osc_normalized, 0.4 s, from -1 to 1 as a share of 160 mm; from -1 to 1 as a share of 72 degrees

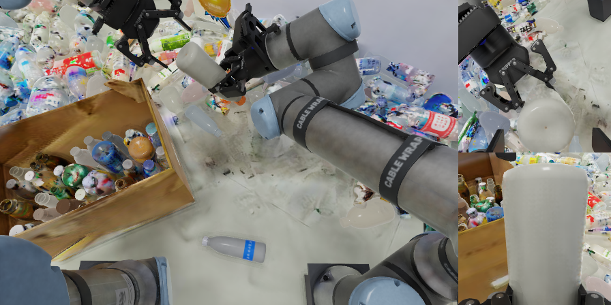R 494 25 435, 7 77 -64, 100 -9 0, 54. L 498 96 533, -6 -64 -76, -70 57 -43, 87. Camera 87 -17 961, 38 1 -93, 1 -100 0

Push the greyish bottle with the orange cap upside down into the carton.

[0.000, 0.000, 0.000, 0.000, 0.000, 0.000, 0.68, -0.010, -0.084, -0.100, 0.000, 0.000, 0.000, -0.91]
